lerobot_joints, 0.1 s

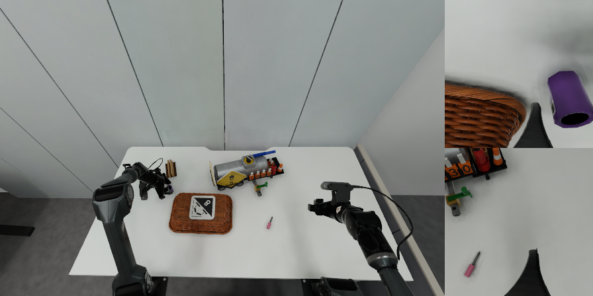R joints -3 53 -38 -7 40 4, 252 -330 254, 61 -4 -79, -7 -100 0, 60. L joints 13 129 -82 -32 46 -77, 431 314 39, 13 -40 -91, 95 33 -1, 53. Camera -60 24 955, 63 2 -77, 1 -100 -2
{"right_j1.pos": -3.2, "right_j2.pos": 53.5, "right_j3.pos": -37.7, "right_j4.pos": -7.3, "right_j5.pos": 39.9, "right_j6.pos": 3.7, "right_grip.pos": 60, "left_j1.pos": 12.9, "left_j2.pos": 129.2, "left_j3.pos": -82.2, "left_j4.pos": -31.6, "left_j5.pos": 46.2, "left_j6.pos": -76.7, "left_grip.pos": 53}

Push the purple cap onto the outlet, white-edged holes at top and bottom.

{"right_j1.pos": -3.2, "right_j2.pos": 53.5, "right_j3.pos": -37.7, "right_j4.pos": -7.3, "right_j5.pos": 39.9, "right_j6.pos": 3.7, "right_grip.pos": 60, "left_j1.pos": 12.9, "left_j2.pos": 129.3, "left_j3.pos": -82.2, "left_j4.pos": -31.5, "left_j5.pos": 46.2, "left_j6.pos": -76.7, "left_grip.pos": 10}
